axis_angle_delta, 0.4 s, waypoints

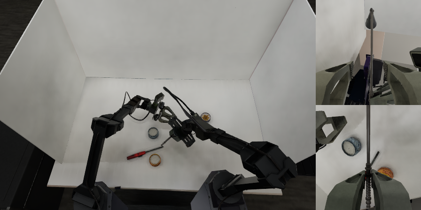R 265 -92 164, 22 35 -91, -74 -55 -39, 8. L 364 -111 148, -49 -84 -21, -3 -22 97, 45. Camera -104 -4 1067, 52 -3 -85, -9 -100 -2

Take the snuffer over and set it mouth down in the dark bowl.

right position: 0.0 0.0 0.0; gripper: 0.0
left position: -3.3 -5.6 -0.9; rotation: 0.82 -0.24 -0.53 1.1; gripper: 4.6
